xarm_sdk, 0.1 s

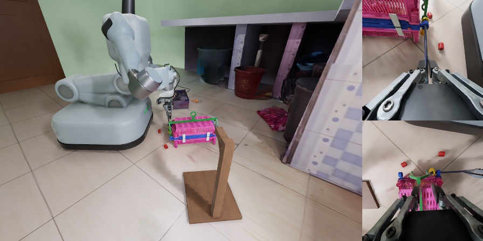R 224 -91 192, 4 2 -100, -16 99 2, 30. L 189 93 88, 4 -68 -73, -98 -16 9, 8. Camera 328 -1060 712, -2 87 -49, 100 3 0
right.set_servo_cartesian([223.9, -91.3, 192.2, 179.1, 2.5, -170.5])
right.set_gripper_position(248)
left.set_servo_cartesian([189.4, 93.2, 88.2, 173.1, -42.6, -76.3])
left.set_gripper_position(66)

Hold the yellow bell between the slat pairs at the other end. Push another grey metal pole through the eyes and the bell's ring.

right.set_servo_cartesian([234.1, -107.3, 182.7, 180.0, 2.0, -170.6])
right.set_gripper_position(251)
left.set_servo_cartesian([189.5, 93.3, 88.4, 173.2, -42.7, -76.4])
left.set_gripper_position(0)
